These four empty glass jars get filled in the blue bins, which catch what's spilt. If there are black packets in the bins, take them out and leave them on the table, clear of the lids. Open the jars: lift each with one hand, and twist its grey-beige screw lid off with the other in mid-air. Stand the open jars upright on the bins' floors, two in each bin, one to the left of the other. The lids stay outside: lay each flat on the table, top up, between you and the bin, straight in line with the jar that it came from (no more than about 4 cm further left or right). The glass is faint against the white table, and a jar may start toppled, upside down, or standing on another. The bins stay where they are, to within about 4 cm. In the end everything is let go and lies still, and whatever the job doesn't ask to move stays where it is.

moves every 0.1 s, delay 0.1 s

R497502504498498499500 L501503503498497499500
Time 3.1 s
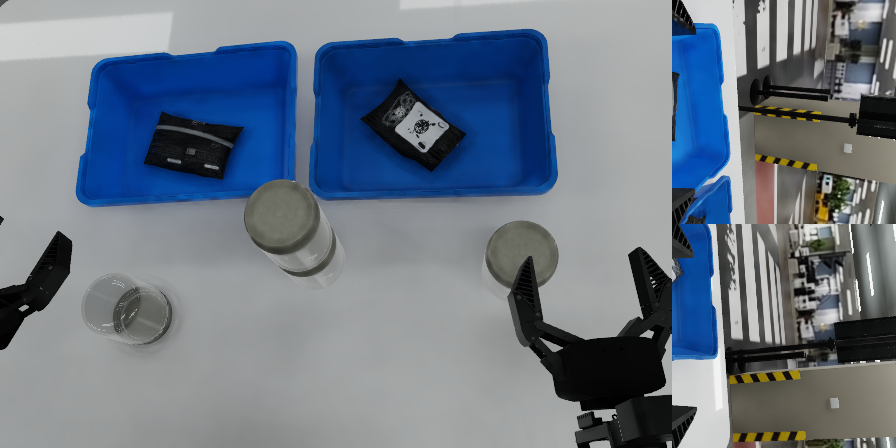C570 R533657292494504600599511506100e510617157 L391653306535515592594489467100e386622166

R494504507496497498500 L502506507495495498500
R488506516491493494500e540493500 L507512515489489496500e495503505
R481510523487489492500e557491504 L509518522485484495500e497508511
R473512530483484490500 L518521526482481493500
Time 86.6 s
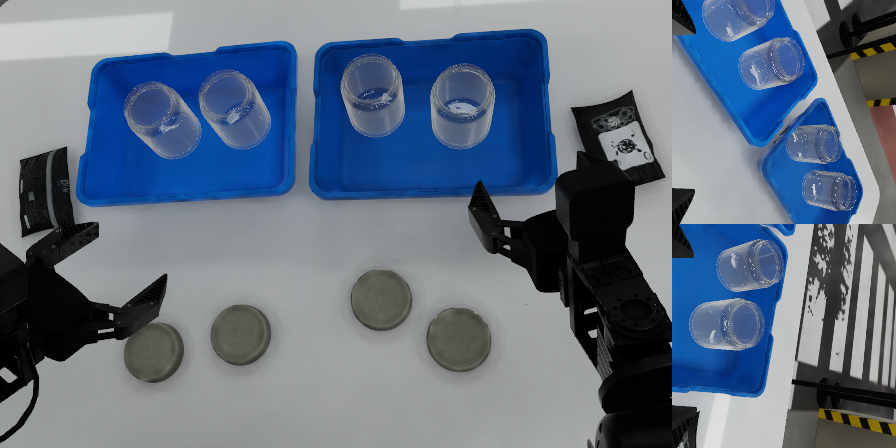C570 R523661311481548586598501521100e542618173 L415664297542557571583507445100e345611183

R510482464501507500500 L432484516504479494500
R507490478500504500500 L441485515504482494500
R505495488499503500500 L450488512504484495500
R503498495 L465491508503489497500
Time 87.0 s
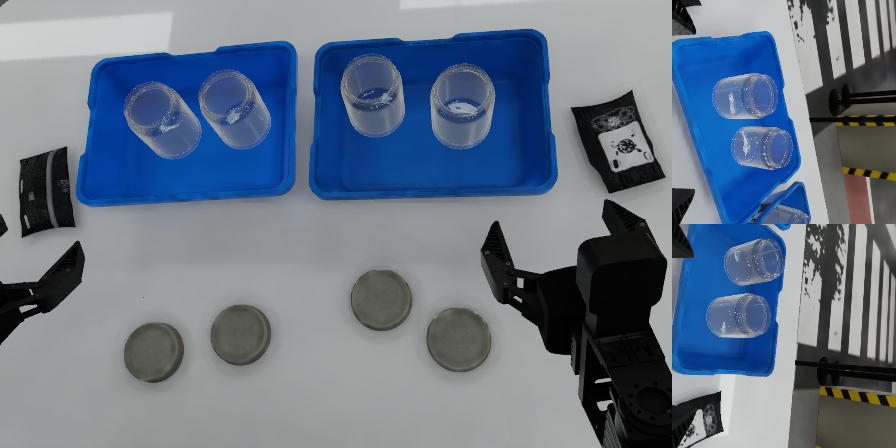C570 R526655299488547587599501513100e536611159 L391657303526549583595502470100e351608170

R502499498 L477494505502493498500
R502500499e506495499 L489497503501496499500
R502499499e507494499 L496499501
R502500499
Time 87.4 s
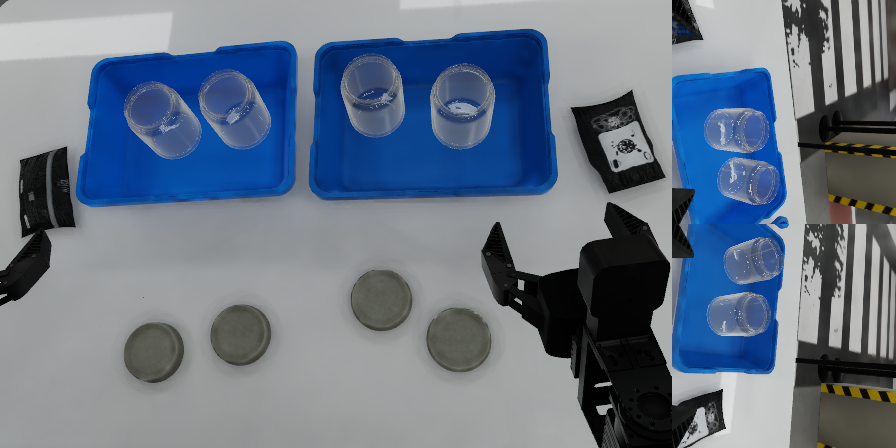C570 R526654298489548587599502512100e536610158 L382655305519546587598500478100e354608168

R502501499
hold
hold
hold
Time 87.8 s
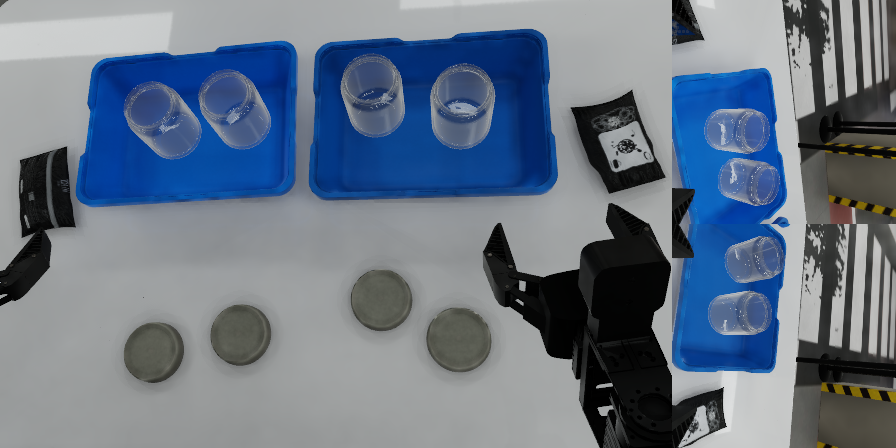C570 R526654298489548587599501511100e537609158 L382655305519546587598500479100e354609168

hold
hold
hold
hold
hold
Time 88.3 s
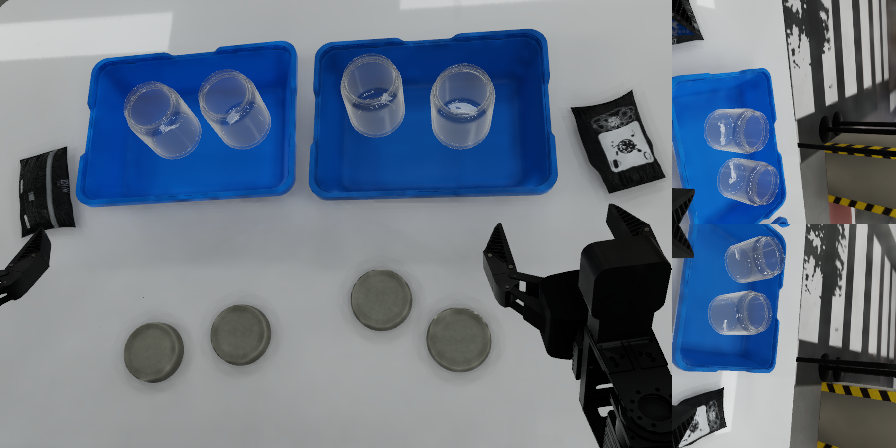C570 R526654298489548587599501511100e537609158 L382655305519546587598500479100e354609168

hold
hold
hold
hold
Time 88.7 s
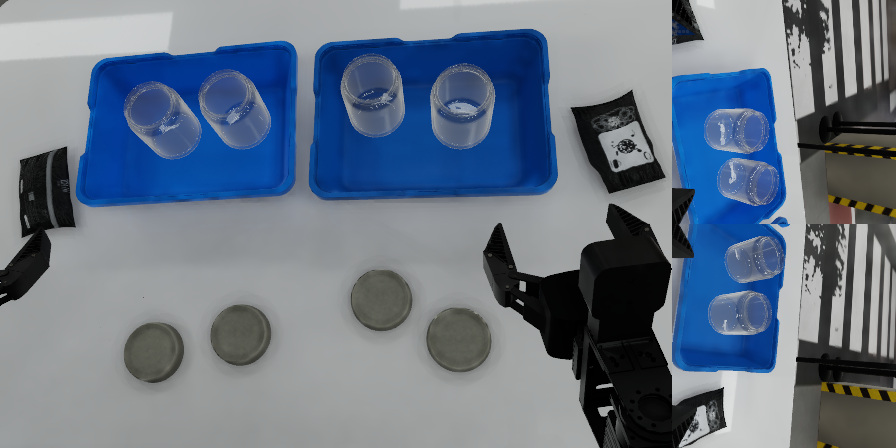C570 R526654298489548587599501511100e537609158 L382655305519546587598500479100e354609168

hold
hold
hold
hold
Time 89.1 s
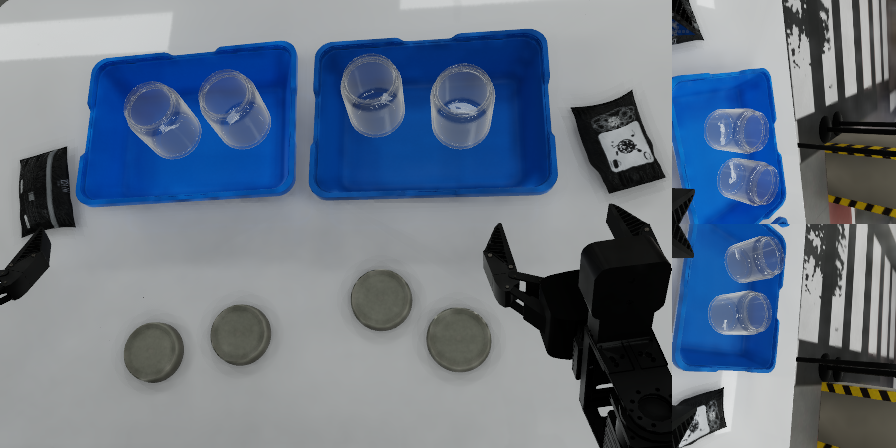C570 R526654298489548587599501511100e537609158 L382655305519546587598500479100e354609168

done
